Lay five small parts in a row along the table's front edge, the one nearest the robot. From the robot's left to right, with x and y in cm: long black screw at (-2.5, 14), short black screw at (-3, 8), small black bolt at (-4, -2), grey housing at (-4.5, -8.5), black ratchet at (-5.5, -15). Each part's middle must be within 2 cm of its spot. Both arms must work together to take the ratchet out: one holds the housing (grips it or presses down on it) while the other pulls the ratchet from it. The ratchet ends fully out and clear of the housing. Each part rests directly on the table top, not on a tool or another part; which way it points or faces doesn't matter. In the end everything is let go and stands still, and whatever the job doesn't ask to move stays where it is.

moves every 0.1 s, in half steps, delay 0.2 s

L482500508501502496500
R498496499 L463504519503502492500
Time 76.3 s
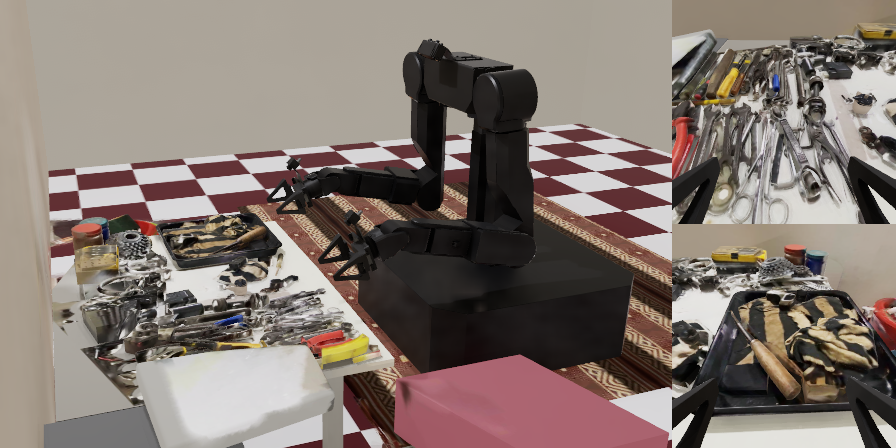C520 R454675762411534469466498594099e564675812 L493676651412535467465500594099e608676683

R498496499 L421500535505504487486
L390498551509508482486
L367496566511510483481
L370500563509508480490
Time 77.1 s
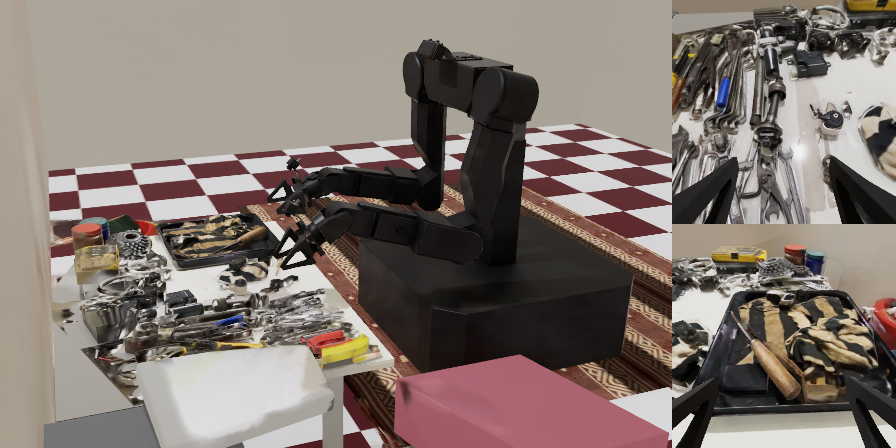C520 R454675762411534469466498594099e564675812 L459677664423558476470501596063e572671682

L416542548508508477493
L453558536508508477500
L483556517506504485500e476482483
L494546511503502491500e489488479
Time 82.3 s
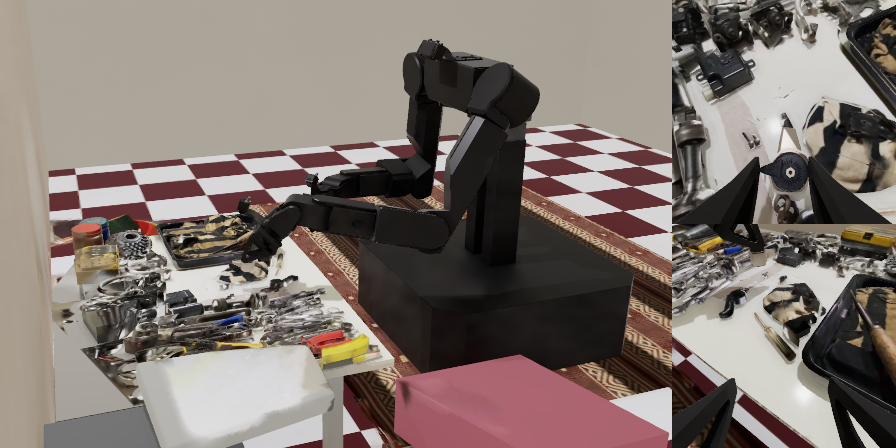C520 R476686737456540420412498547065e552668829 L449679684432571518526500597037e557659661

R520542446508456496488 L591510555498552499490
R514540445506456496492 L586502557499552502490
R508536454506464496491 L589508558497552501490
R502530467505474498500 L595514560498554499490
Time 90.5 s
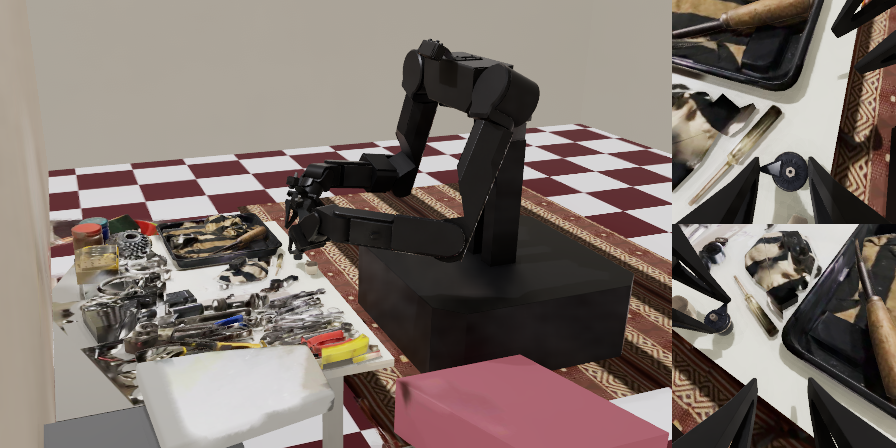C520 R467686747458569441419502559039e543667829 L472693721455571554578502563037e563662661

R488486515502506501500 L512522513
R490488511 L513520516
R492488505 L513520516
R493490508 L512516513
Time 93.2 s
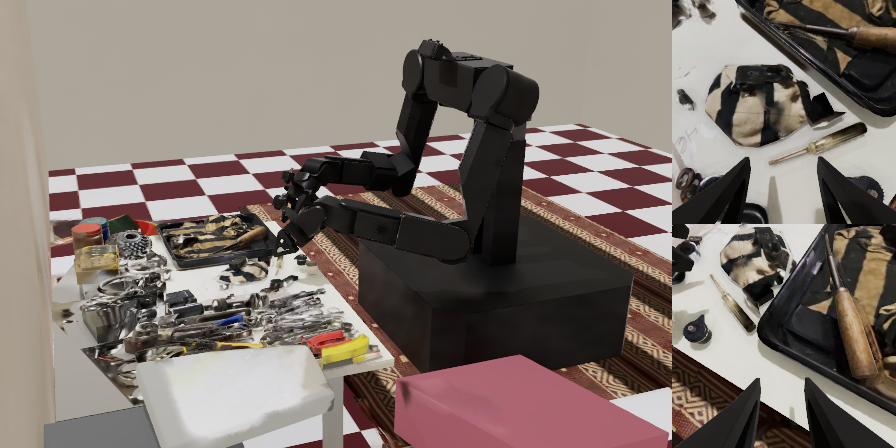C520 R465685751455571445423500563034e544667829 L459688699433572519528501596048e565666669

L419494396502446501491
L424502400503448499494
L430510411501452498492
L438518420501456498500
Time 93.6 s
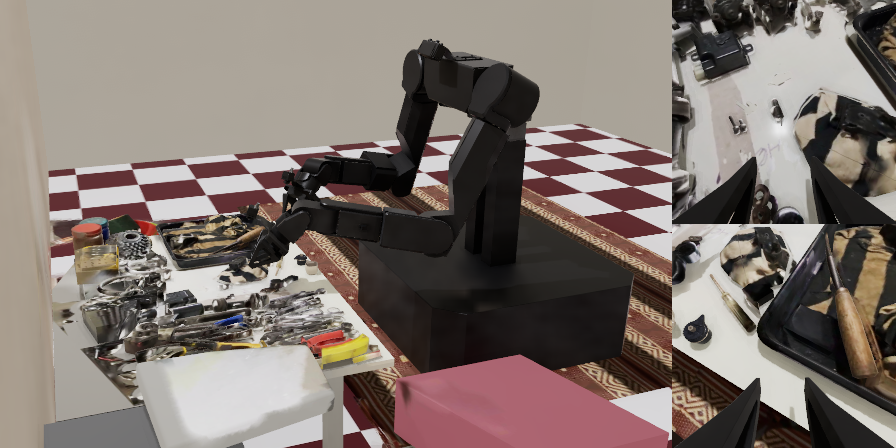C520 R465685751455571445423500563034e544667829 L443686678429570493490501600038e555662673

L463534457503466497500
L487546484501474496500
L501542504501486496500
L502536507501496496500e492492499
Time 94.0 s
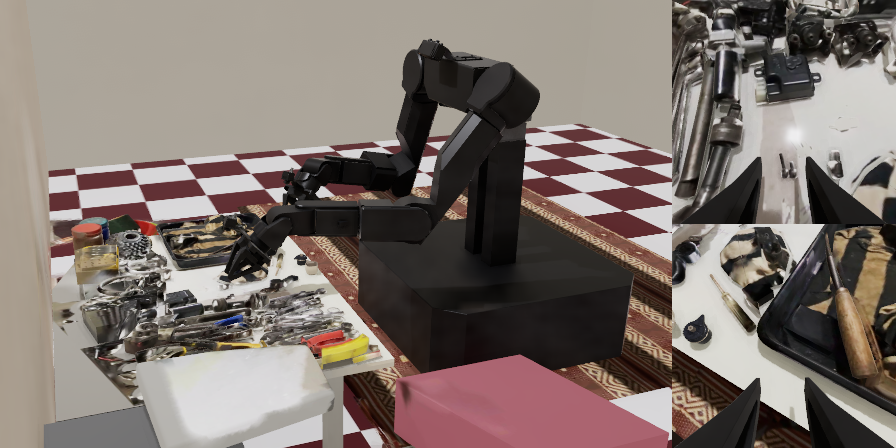C520 R465685751455571445423500563034e544667829 L434689666432568474464501593033e545657676

L502520501e496492488
L501512496
L501502481
L502500477
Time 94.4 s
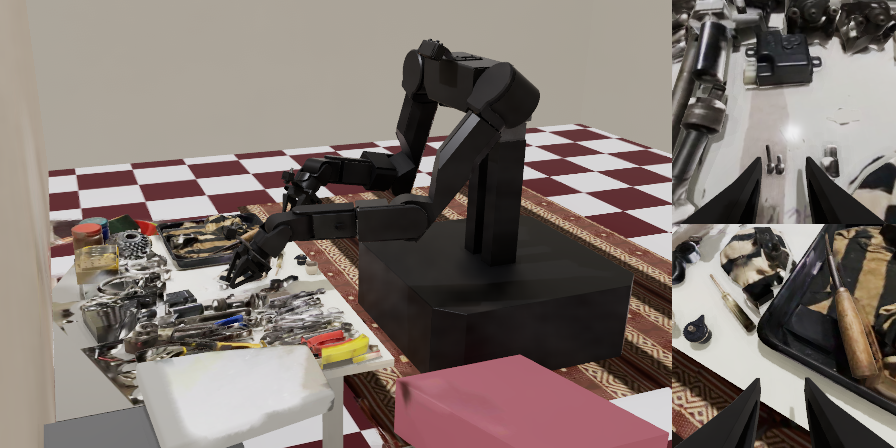C520 R465685751455571445423500563034e544667829 L434694671433570475463499593033e543656678

L502498477
L502498477
L502498477
L499496485
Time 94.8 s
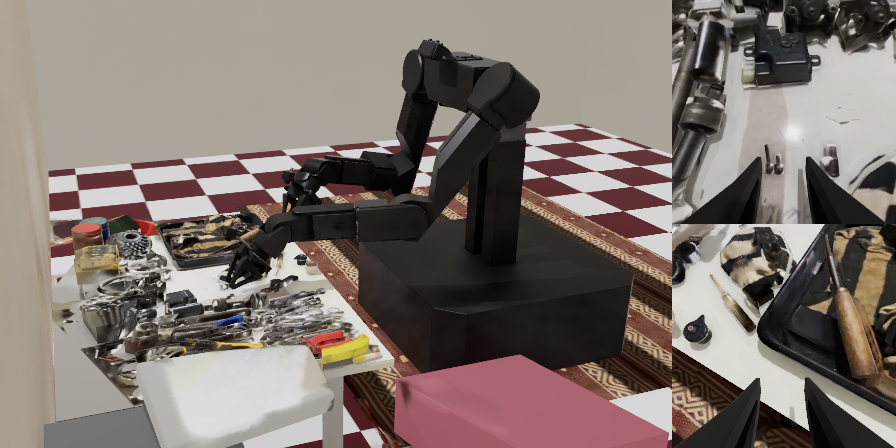C520 R465685751455571445423500563034e544667829 L435695670433570474463499593033e543656678

L498496495
hold
hold
hold
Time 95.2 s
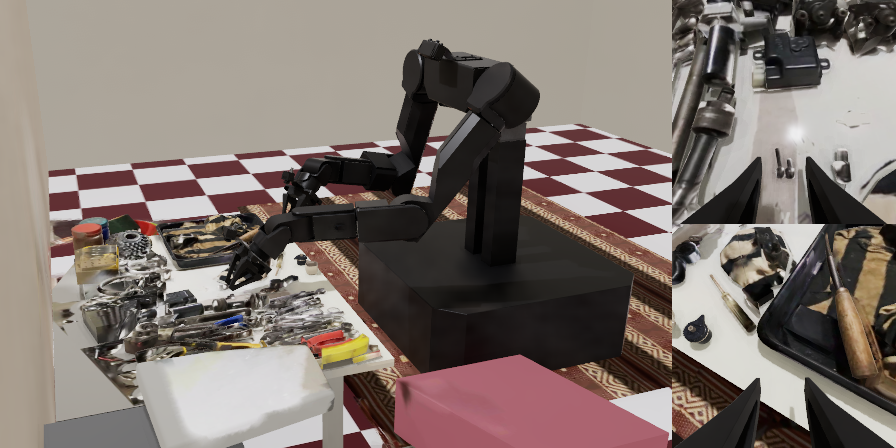C520 R465685751455571445423500563034e544667829 L435694668433569473463500593033e543656677

hold
L502508501
L504516501
L504524501
L505528504
L504524506
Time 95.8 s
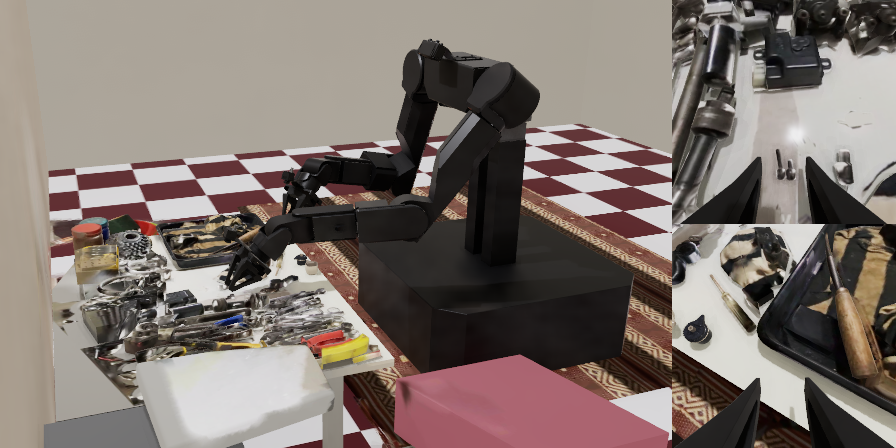C520 R465685751455571445423500563034e544667829 L435696667433569472462500593033e543656677

L504518508
L501510509e496496494
L500506511e496496494
hold
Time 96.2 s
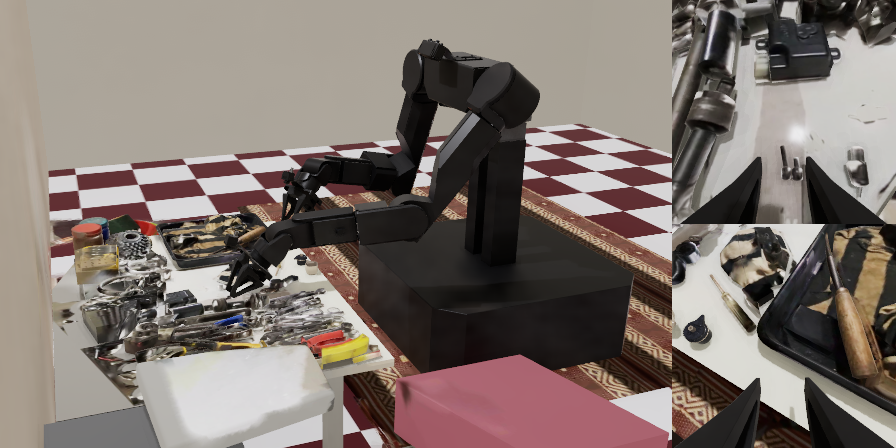C520 R465685751455571445423500563034e544667829 L435699668434570474462498592033e543656677

L498496493
L498496493
L499496496
L499498496
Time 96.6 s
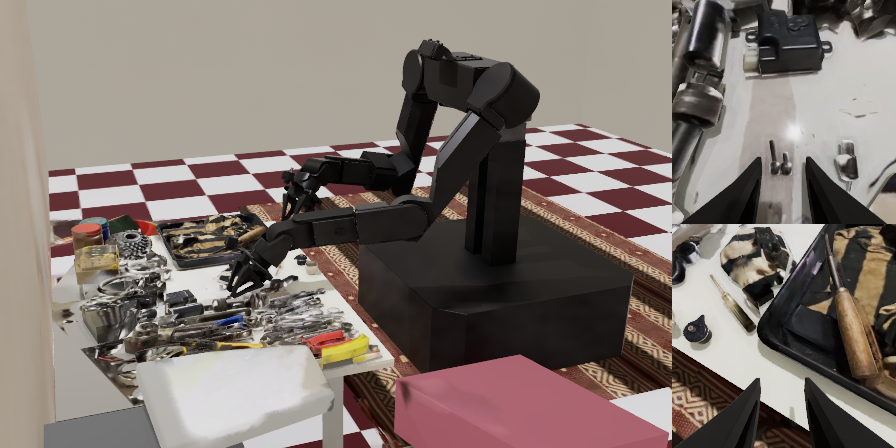C520 R465685751455571445423500563034e544667829 L435700669433570474463499593033e543655676

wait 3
L500502500
L501504498
L501508498
L501510498
L500510500
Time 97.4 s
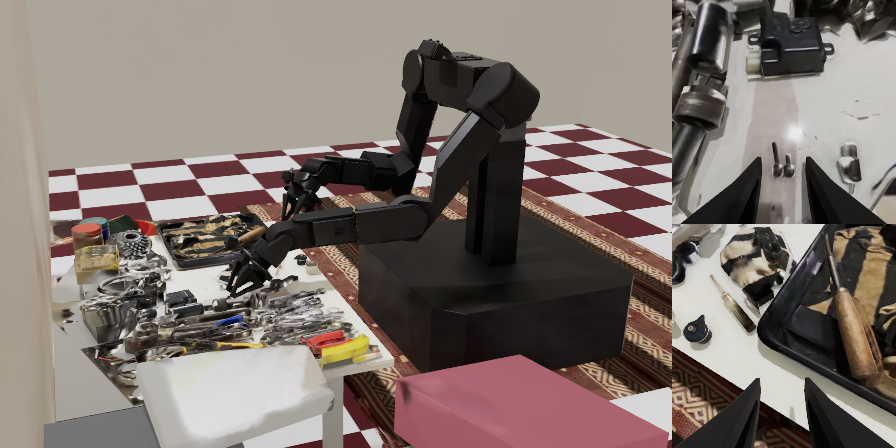C520 R465685751455571445423500563034e544667829 L435700668433569473463500593033e543655676

L499508502
L501504504503500499495e496494492
L500502506503500499495e496494492
L499500502498502499491
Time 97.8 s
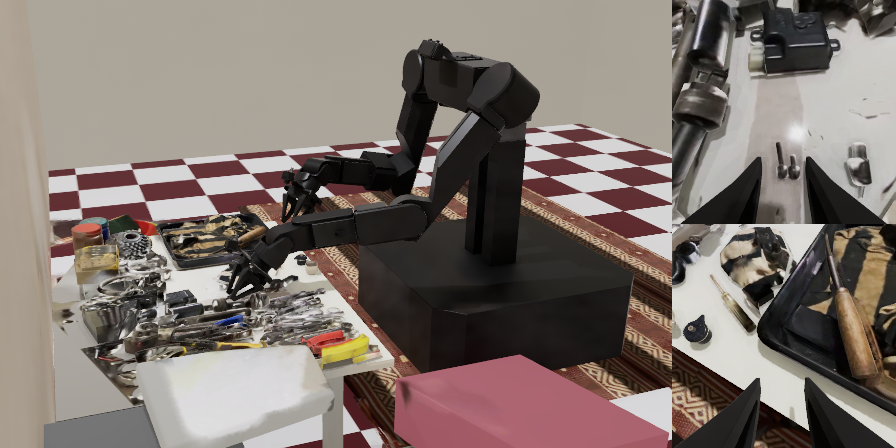C520 R465685751455571445423500563034e544667829 L435701667434570473461499592032e543655676

L500502506500502500491
L500502506502500501491
L501502504502500501491
L502504507503500499491
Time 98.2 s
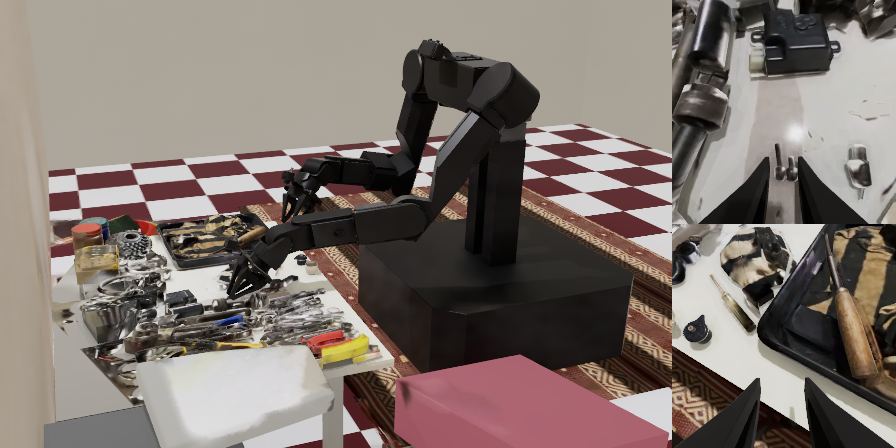C520 R465685751455571445423500563034e544667829 L435701667433569473462500593019e542654675

L501502504500500500492
L501502504500500500495
L501502504501500498495
L501498504500500500505
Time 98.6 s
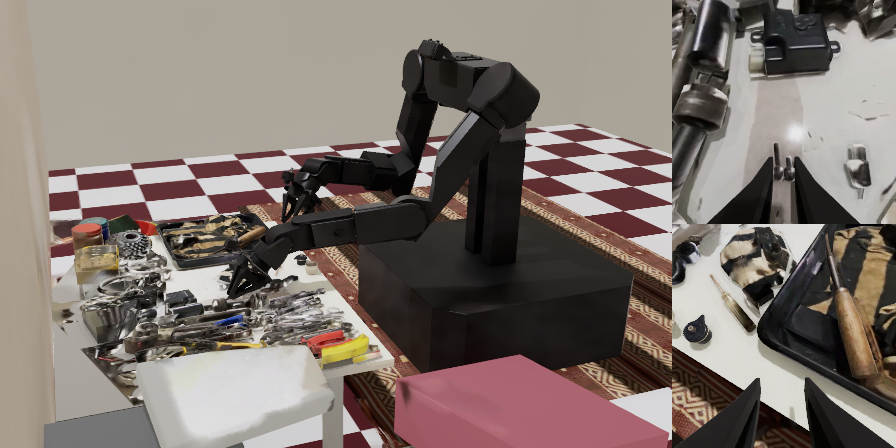C520 R465685751455571445423500563034e544667829 L435701667433569473462500593016e542654675

L499494504
L499490502
L499484502
L499478502
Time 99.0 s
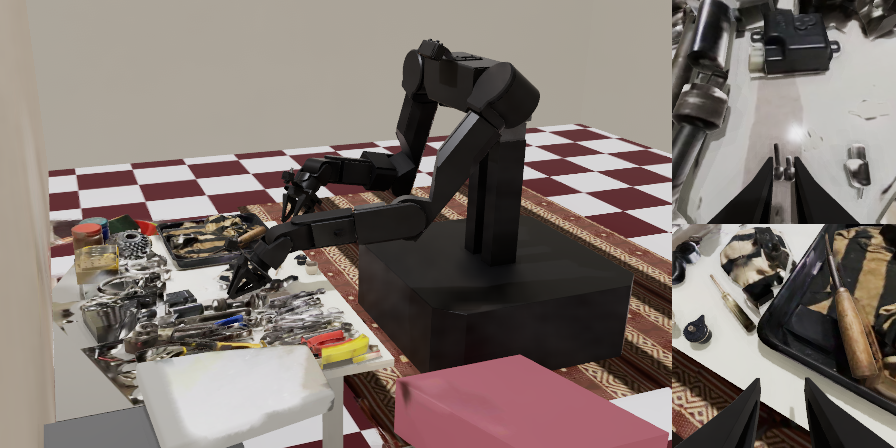C520 R465685751455571445423500563034e544667829 L435701668434570473462500592016e542654675

L498476499
L498482495
L499490491e501496485
L502496490e501496485
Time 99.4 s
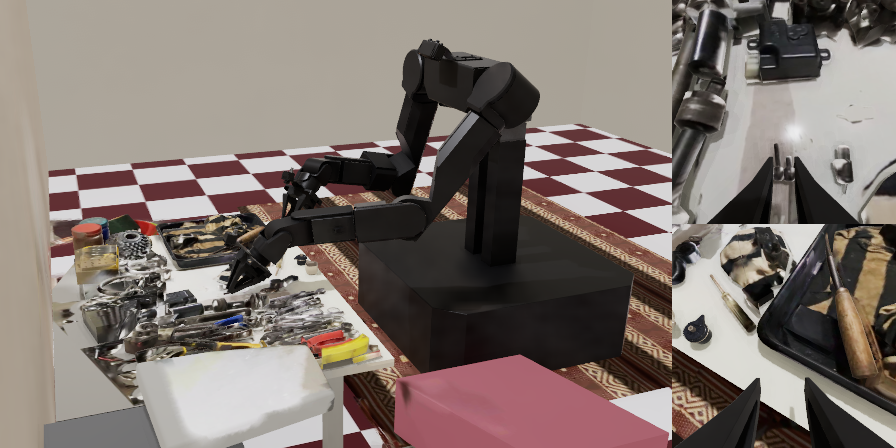C520 R465685751455571445423500563034e544667829 L434697669433570474462499593016e542654675

L502496488
L500492487
L500492489
L499494491
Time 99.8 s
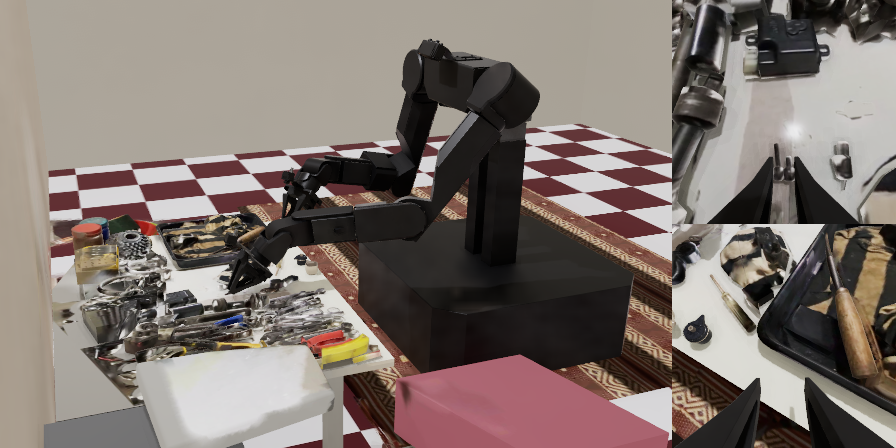C520 R465685751455571445423500563034e544667829 L435698669434570474463499593016e542654674

L500498494
hold
hold
hold
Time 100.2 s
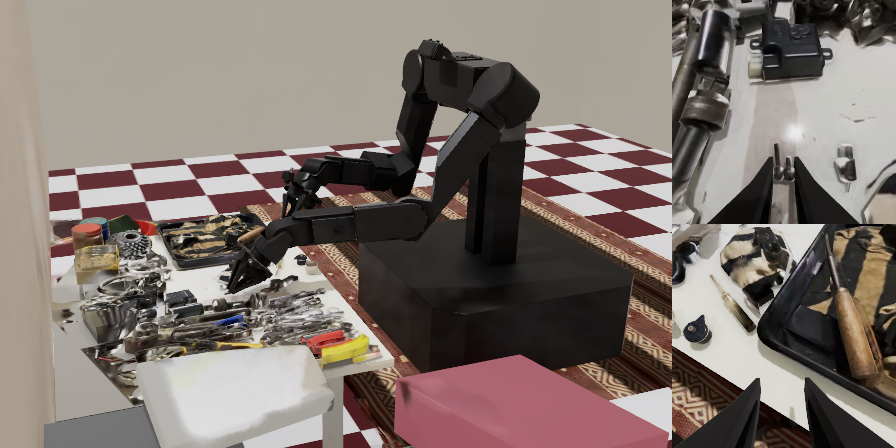C520 R465685751455571445423500563034e544667829 L435698668434570473462500593016e542654673

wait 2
L500478500500508500500
L499458502500516500500
L510444495499528504500
L525448501501538503500
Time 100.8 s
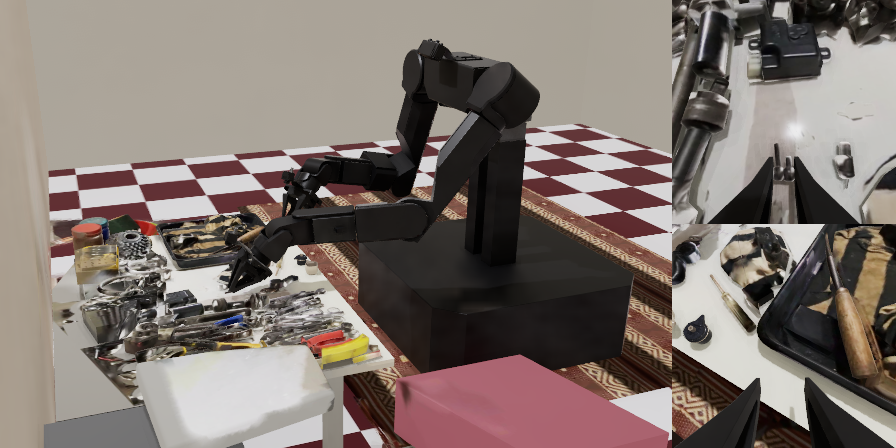C520 R465685751455571445423500563034e544667829 L435692668432570478470501595016e545654668

L561464497501542503500
L594494498500542500500
L610514502501542498500
L606510502500542500500
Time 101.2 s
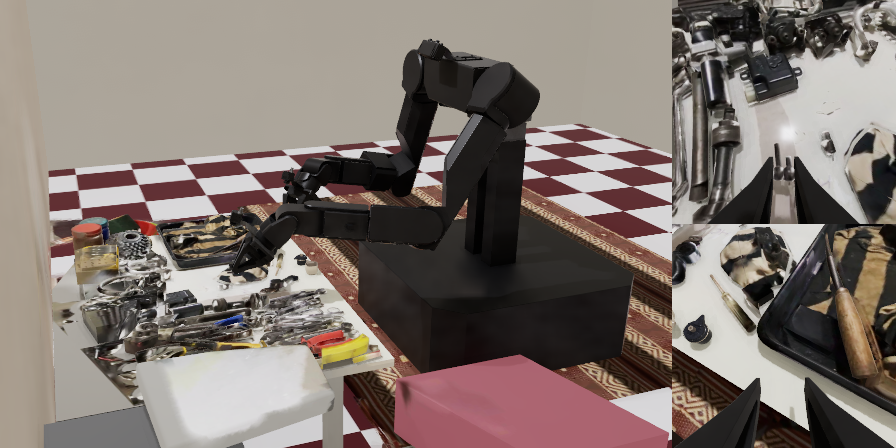C520 R465685751455571445423500563034e544667829 L444684667428569497496501600016e555654657

L597498502501542503500
L597500502502542501500
L601508499501542498500
L603510499501542498500
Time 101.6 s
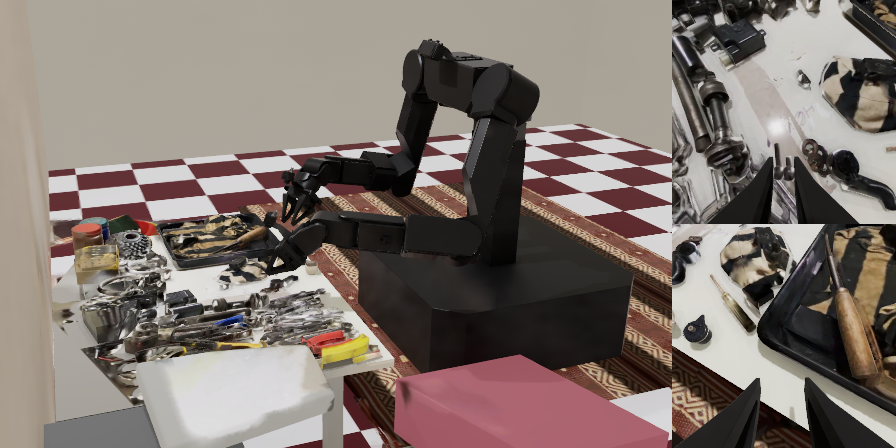C520 R465685751455571445423500563034e544667829 L465685668431569522531500595016e575653641

L603510497499542497500
L603512499499542497500
L601518499501540498500
L598524500501540496500
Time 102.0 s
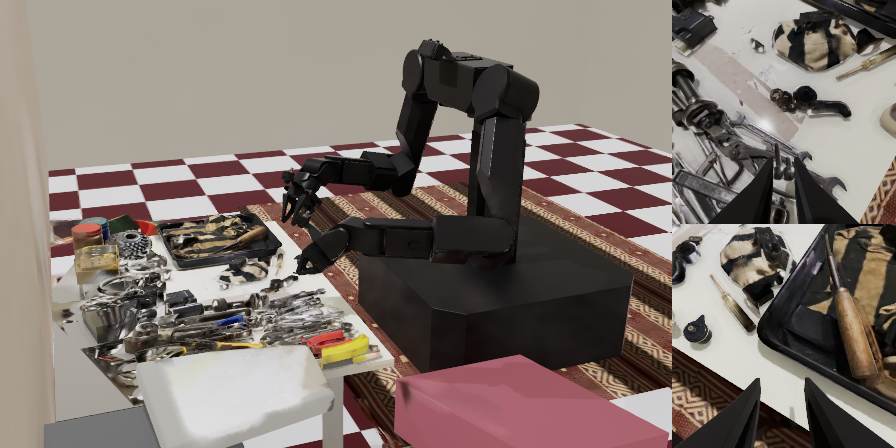C520 R465685751455571445423500563034e544667829 L482685667439569540556502583016e586648632

L575546500500540494500
L545562499499538496500
L515572493500526494500
L493554491503516497500
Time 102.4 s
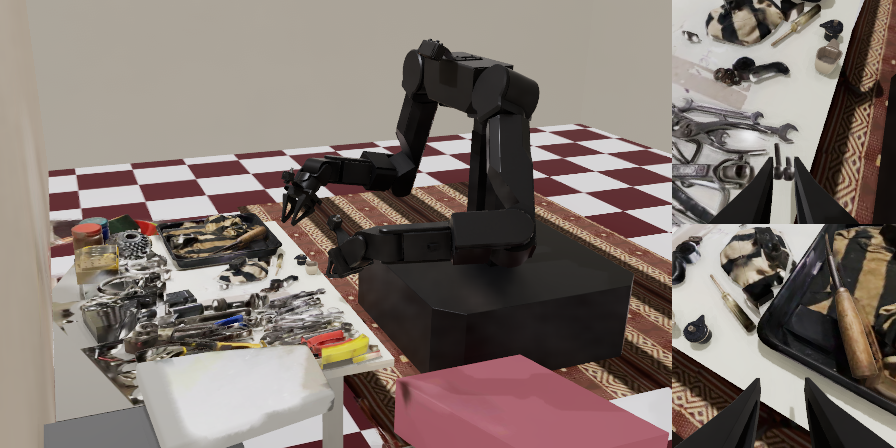C520 R465685751455571445423500563034e544667829 L499693669457570557581502559016e590642626

L487538500503508497500
L491530514506502496500
L494518515
L493514512
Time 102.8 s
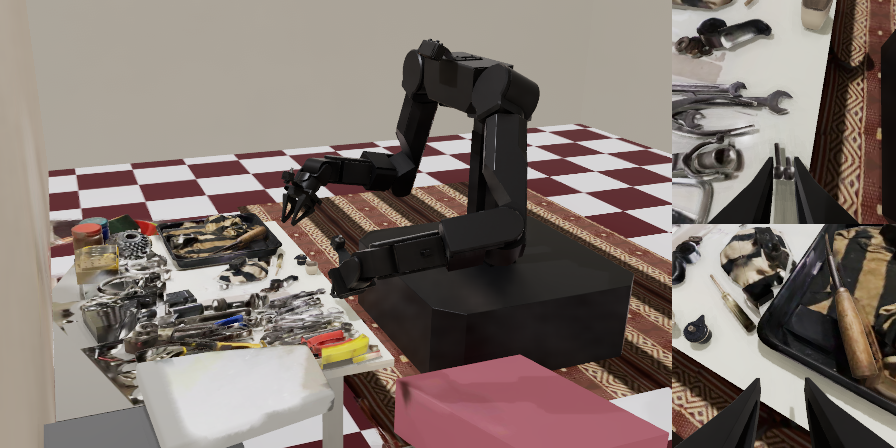C520 R465685751455571445423500563034e544667829 L499699666461570559584501555016e587641626

L493508514
L494506517
L494504517
L494504517
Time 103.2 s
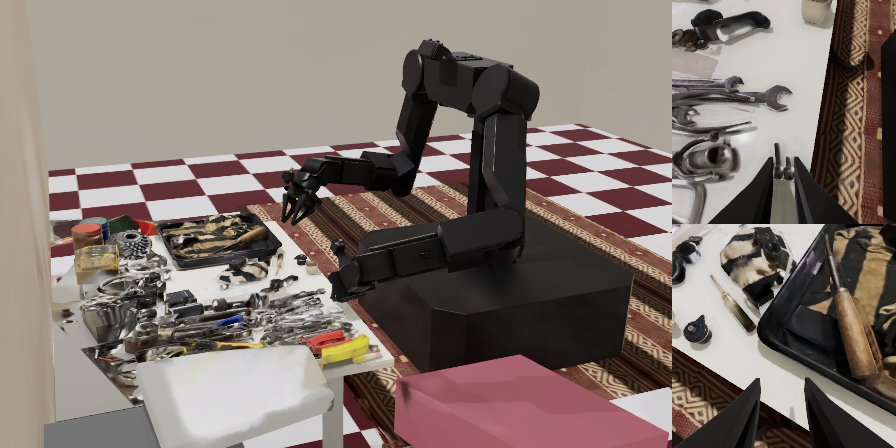C520 R465685751455571445423500563034e544667829 L499701666461571559584501555015e586642626

L494504517
L494504517
L496504511502502501519
L499502504500500500519
L498502499500500500514
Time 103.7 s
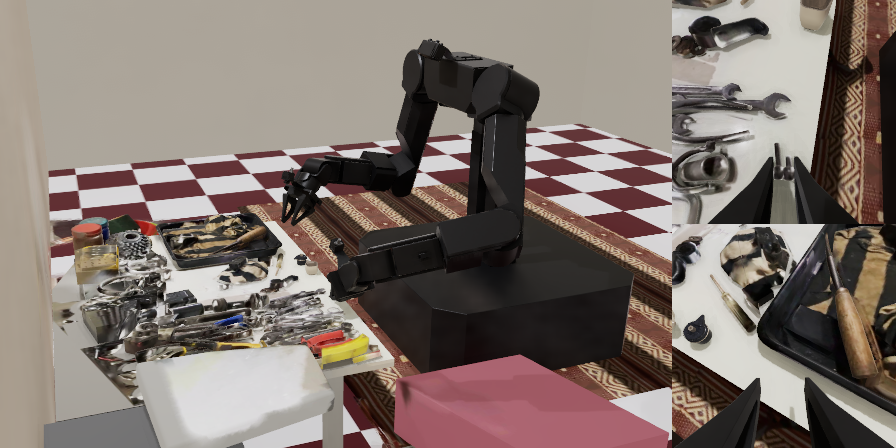C520 R465685751455571445423500563034e544667829 L498701668461570560584500554020e585642627

hold
hold
hold
hold
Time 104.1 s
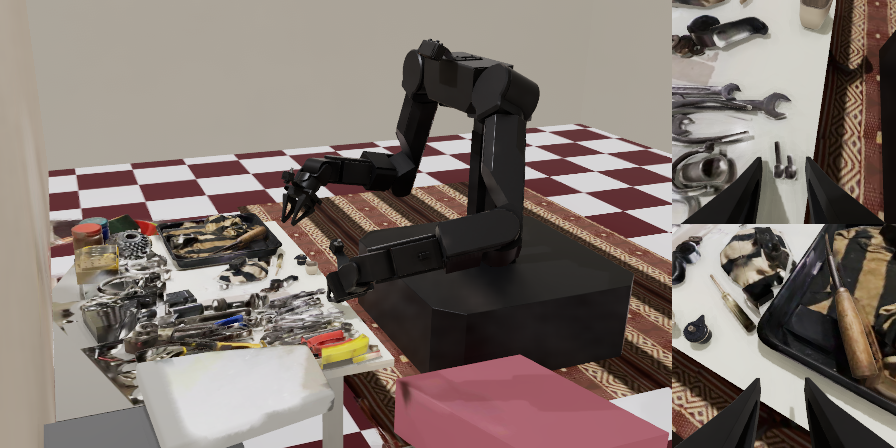C520 R465685751455571445423500563034e544667829 L498701667461569560584500554033e585642627

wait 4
L499492502
L501484503
L499476502500492500500
L500470500501482503500
L505470498501466504500
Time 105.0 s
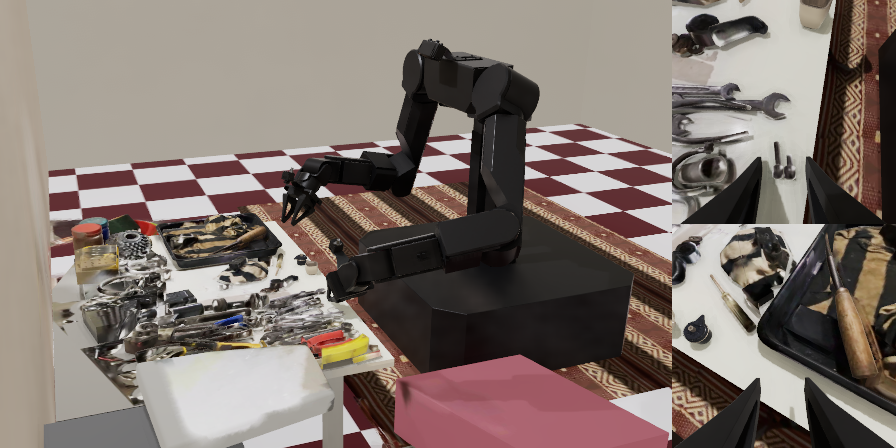C520 R465685751455571445423500563034e544667829 L497700668461570559583499556033e587643628

L516480497501452503500
L525480496501450503505
L518472498501450504505
L510466502502450505506
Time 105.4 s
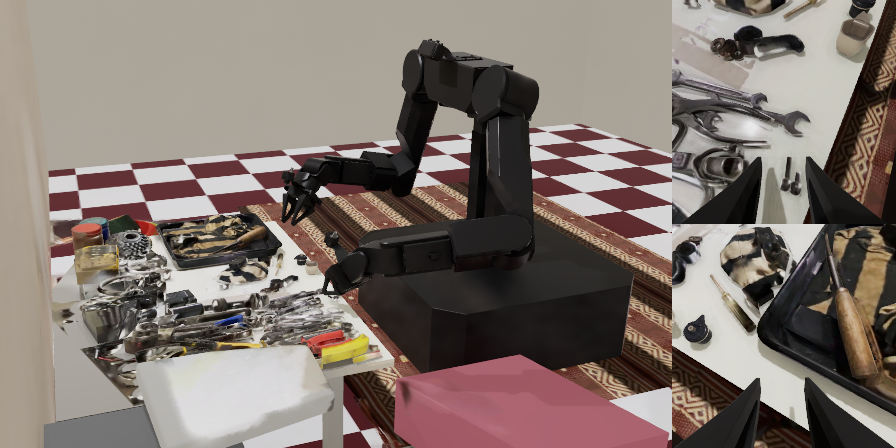C520 R465685751455571445423500563034e544667829 L495697667441570540556501583036e597649632

L509466512504450508500
L505468521504450508500
L508468520504450506500
L501468515504450508505
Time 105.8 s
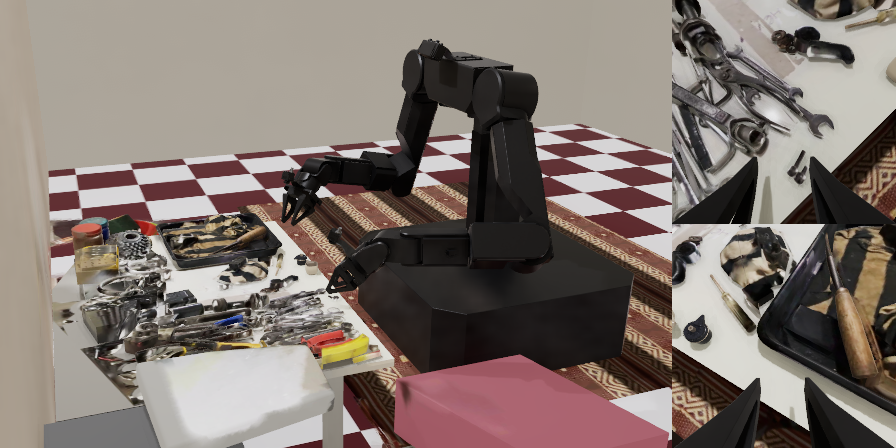C520 R465685751455571445423500563034e544667829 L496693665430569516524503597040e605656640

L499474515505448508505e505560596
L501488515506448507500e496558605
L501498515507446505500
L504508508506448502500
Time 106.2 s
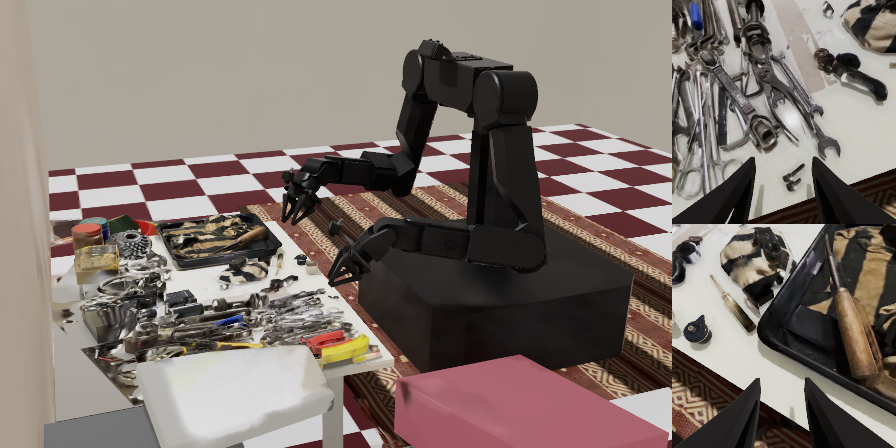C520 R465685751455571445423500563034e544667829 L494689665426566487485503599043e605667657

L504516508506448502500
L509524503504458499500
L511528506507470498500
L515526495501482496500
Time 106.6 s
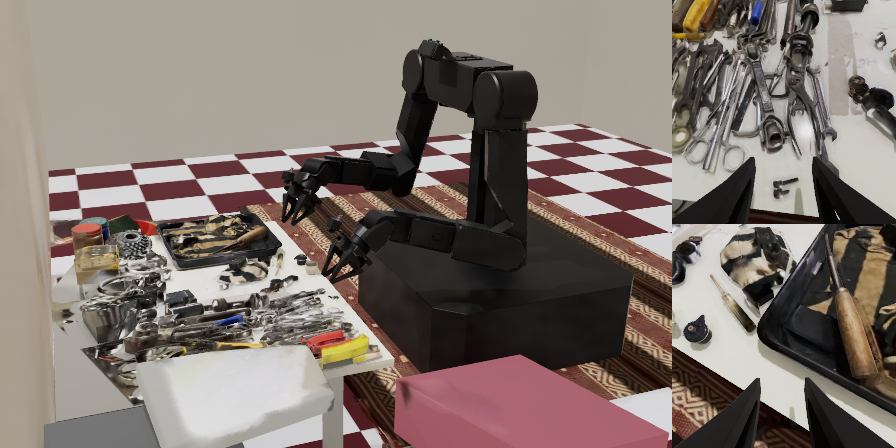C520 R465685751455571445423500563034e544667829 L493689667433564463452500588043e600674674

L513528494501492496500
L514524492
L515522493
L515516493
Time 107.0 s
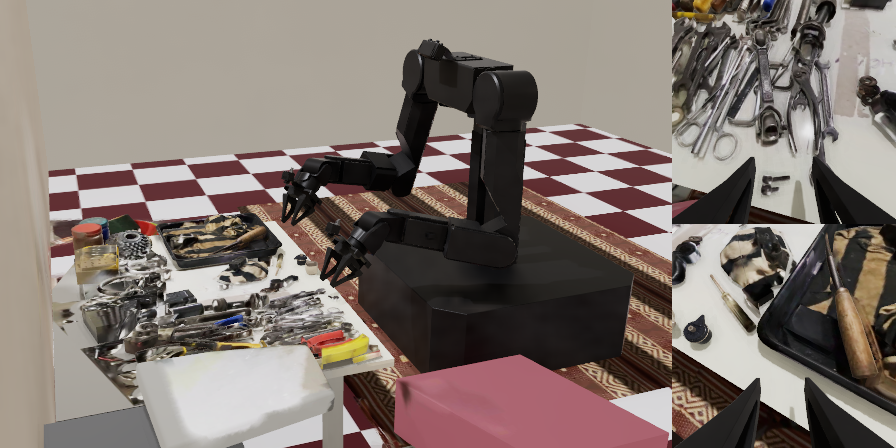C520 R465685751455571445423500563034e544667829 L493692667436564458446500584043e598676681

L513512494
L513510494
L513510494
L510508495
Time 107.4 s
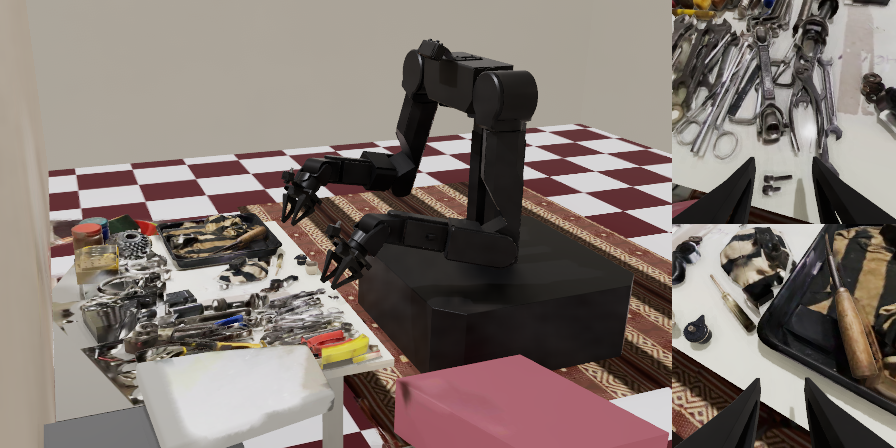C520 R465685751455571445423500563034e544667829 L494693667436565458445501584043e598676681

L506504496
L501500496
hold
hold
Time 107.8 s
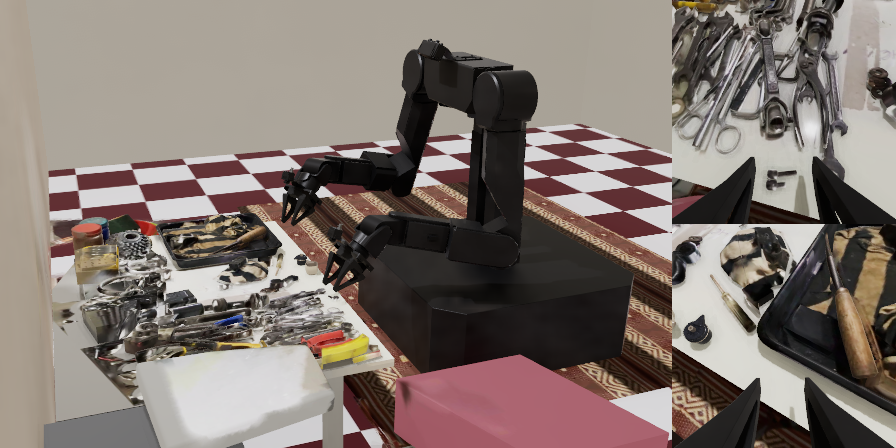C520 R465685751455571445423500563034e544667829 L495694666437565458445500583043e599676681

L503508497
L504516495
L506524496
L505526498
L504522499
L503516497
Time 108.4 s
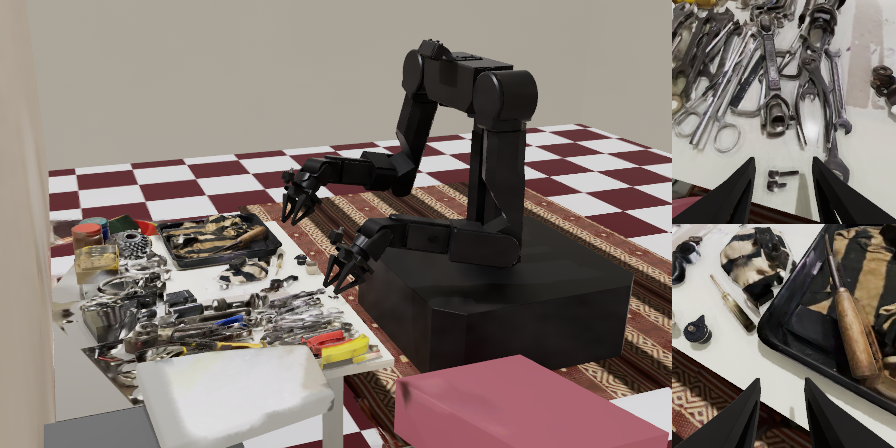C520 R465685751455571445423500563034e544667829 L495697666437565458444500583043e600676681

L503510497
L501506498
L500504500
L501504498
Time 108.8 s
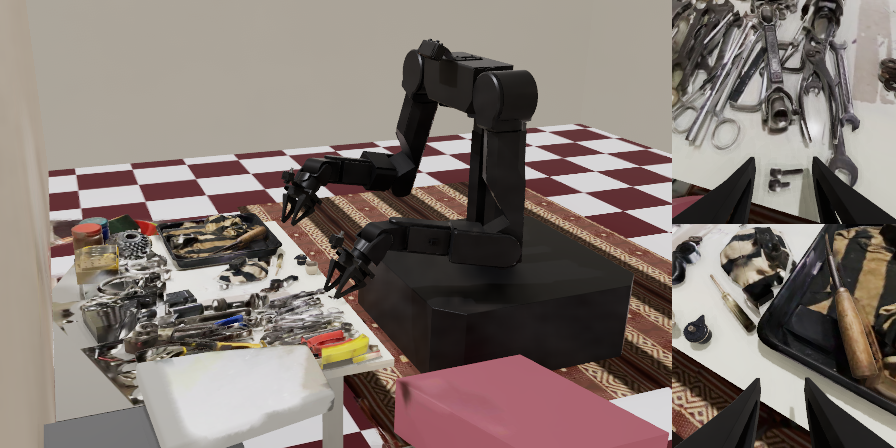C520 R465685751455571445423500563034e544667829 L495699666437565458444500583043e600676681

L501508498
L500512500
L502514501
L502514501
L502510501500500500495
